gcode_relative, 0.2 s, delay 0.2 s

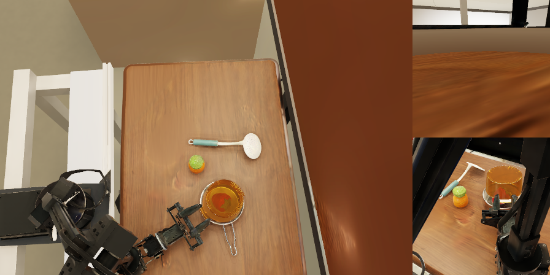R 275 -43 56, 89 46 -1, -46 89 1, 30. Camera 277 -122 829, 3 30 -95, 100 -10 0

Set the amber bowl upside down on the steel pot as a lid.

G91 G1 X-0.3 Y-1.2 Z-0.4 A0.0 B0.0 C0.0 S0.0
